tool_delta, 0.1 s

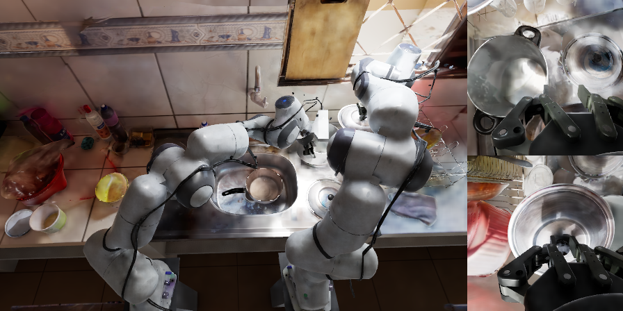R 546 880 731, 0 100 1, -99 0 -11, 28. L 327 965 618, 49 87 -2, -16 7 -99, 53. Camera 1152, -2 85 53, 100 2 0

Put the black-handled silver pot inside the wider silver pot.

R497492490500501498472 L504476515501500497501
